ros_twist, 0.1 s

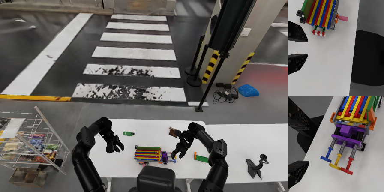R 377 -246 154, -31 24 -92, 23 -92 -32, 67. L 435 224 181, -14 -35 -92, -17 93 -33, 26. Camera -95 78 1398, 69 -4 -72, -2 -100 3

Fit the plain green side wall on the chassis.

right_twist: {linear: {x: -0.007, y: -0.121, z: -0.025}, angular: {x: -0.07, y: -0.30, z: 0.69}}
right_gripper: {position: 0.067}
left_twist: {linear: {x: 0.000, y: 0.000, z: 0.000}, angular: {x: 0.00, y: 0.00, z: 0.00}}
left_gripper: {position: 0.026}
